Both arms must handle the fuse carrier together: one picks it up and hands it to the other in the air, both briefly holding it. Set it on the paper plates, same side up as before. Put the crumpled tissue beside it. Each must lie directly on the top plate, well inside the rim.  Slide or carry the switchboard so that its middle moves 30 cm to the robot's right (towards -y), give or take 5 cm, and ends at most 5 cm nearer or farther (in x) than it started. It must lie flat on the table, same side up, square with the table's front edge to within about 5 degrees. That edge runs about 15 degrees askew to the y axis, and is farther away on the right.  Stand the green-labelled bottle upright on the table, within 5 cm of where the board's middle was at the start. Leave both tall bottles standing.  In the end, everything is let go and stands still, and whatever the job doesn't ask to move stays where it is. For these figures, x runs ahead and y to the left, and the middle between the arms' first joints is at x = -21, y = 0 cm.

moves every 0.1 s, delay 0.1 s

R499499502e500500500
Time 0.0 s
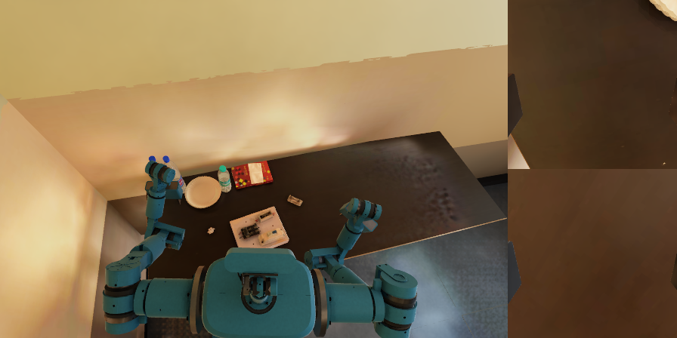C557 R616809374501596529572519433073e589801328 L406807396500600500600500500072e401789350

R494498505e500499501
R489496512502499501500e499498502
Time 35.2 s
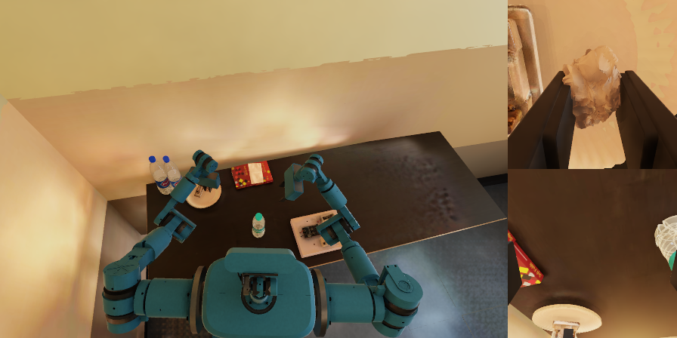C557 R538799403465594502497501400072e602773356 L446825422500600500596500472019e413777361

L500515500499501501490
L500514500
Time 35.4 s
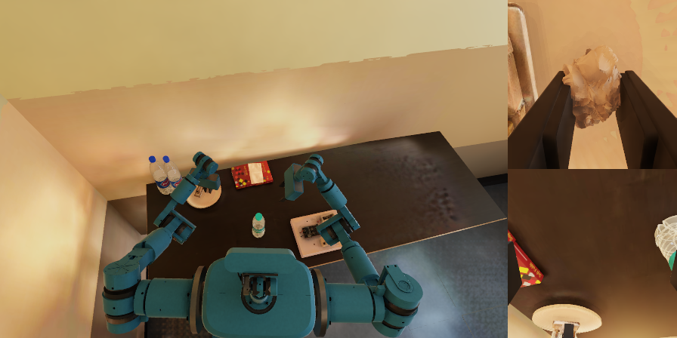C557 R538799403465594502497501400072e602773356 L446828422500600500596500472019e413778360

L500513500
L499508499
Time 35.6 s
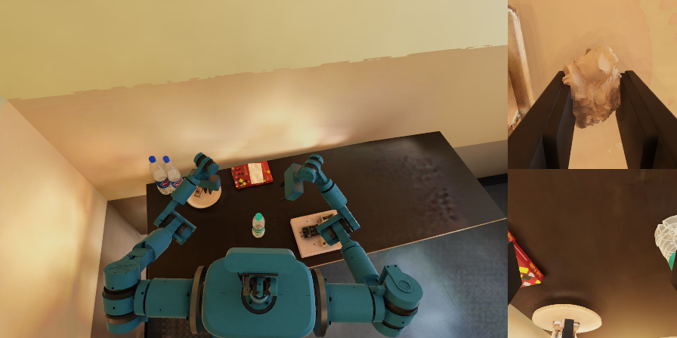C557 R538799403465594502497501400072e602773356 L446831422499600500596501472019e413778360

L500502499500500500525
L500500500500500500525
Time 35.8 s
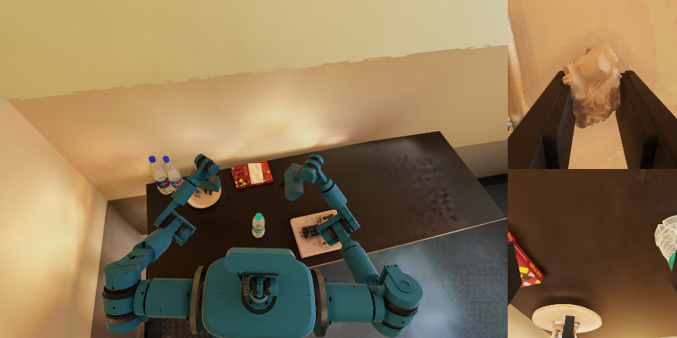C557 R538799403465594502497501400072e602773356 L446832422499600499596501472022e413779359

L500500500500500500518e495499501
hold
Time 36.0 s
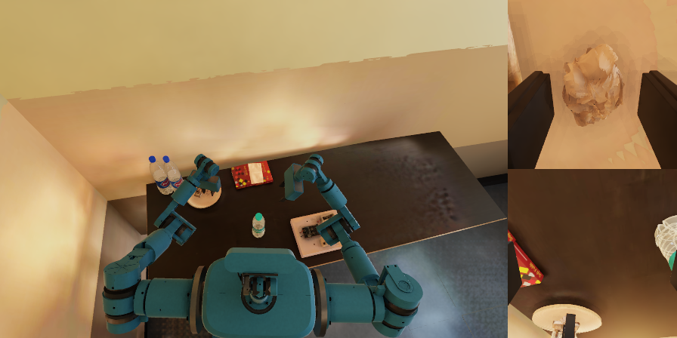C557 R538799403465594502497501400072e602773356 L446832422499600499596501472042e413779359

hold
hold
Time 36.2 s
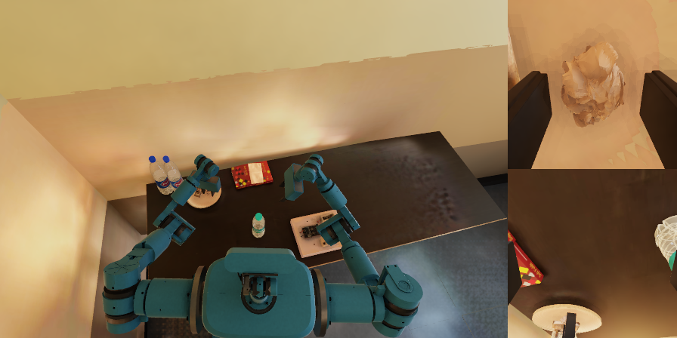C557 R538799403465594502497501400072e602773356 L446833422499600499596501471043e412779360

hold
L500476500
L500453500
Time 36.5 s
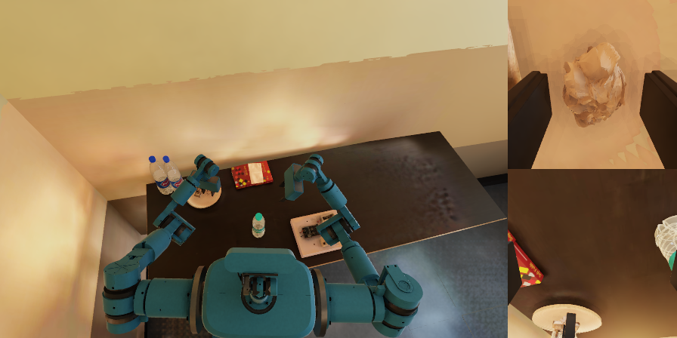C557 R538799403465594502497501400072e602773356 L446831422499600499596501471043e412778360

L506449489501500500529
L510454477501500500529
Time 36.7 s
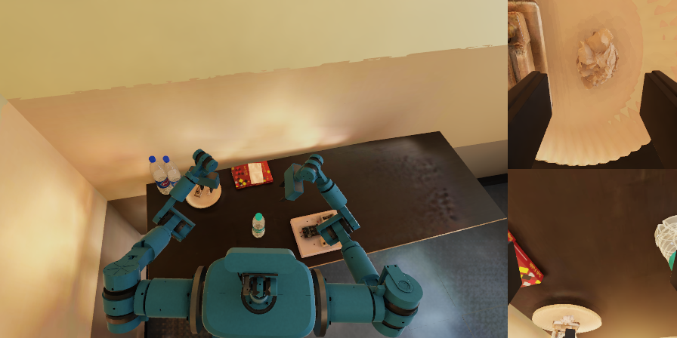C557 R538799403465594502497501400072e602773356 L445820421498600499596502472049e413775362

L513458471501501499517
L513460469
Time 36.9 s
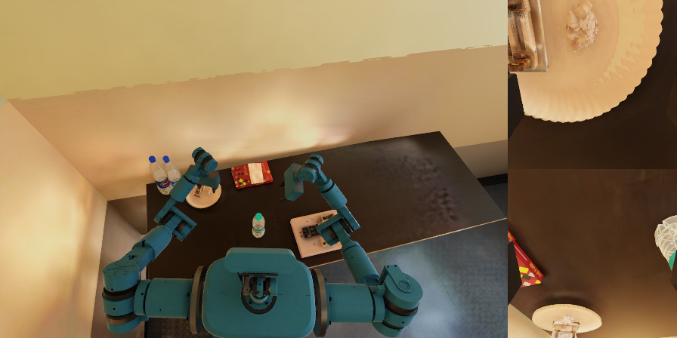C557 R538799403465594502497501400072e602773356 L447810415498600500596502471071e415774362

L508478482
L502496497e497497502
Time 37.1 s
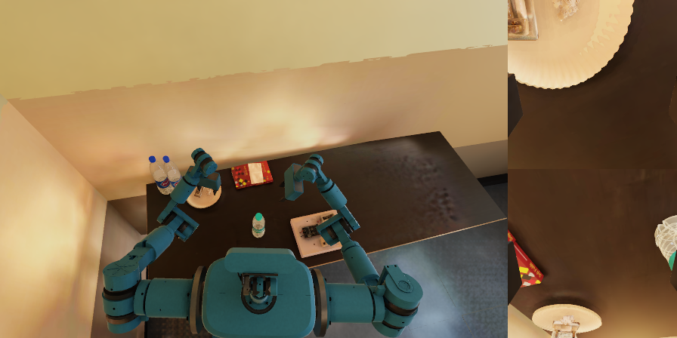C557 R538799403465594502497501400072e602773356 L450803409499600500596501471072e417774362

Le494497502
hold
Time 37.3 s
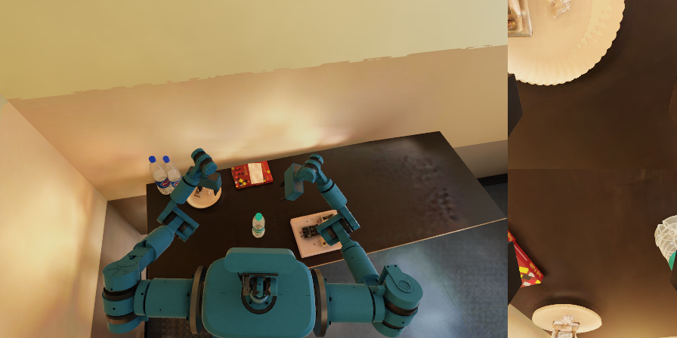C557 R538799403465594502497501400072e602773356 L450802408499600500596501471072e417774362

hold
hold
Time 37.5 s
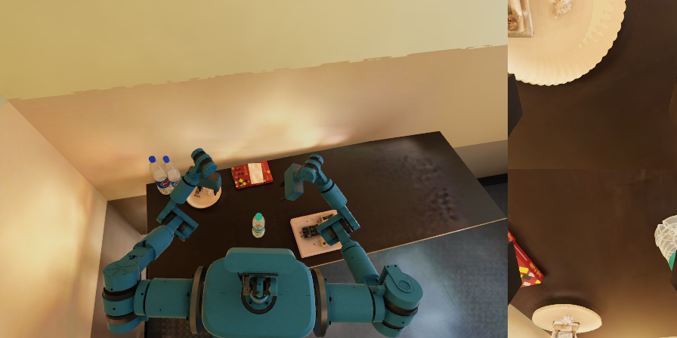C557 R538799403465594502497501400072e602773356 L450802408499600500596501471072e416774363

hold
hold
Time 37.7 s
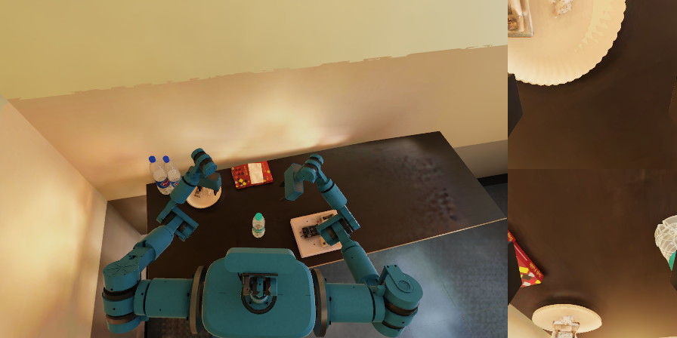C557 R538799403465594502497501400072e602773356 L450802408499600500596501471072e416774363

hold
hold
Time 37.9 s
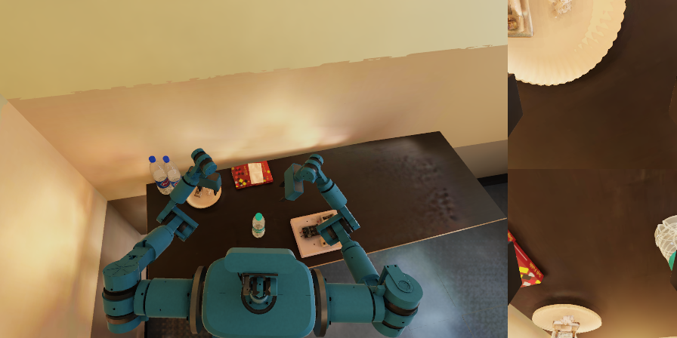C557 R538799403465594502497501400072e602773356 L450802408499600500596501471072e416774363

hold
hold
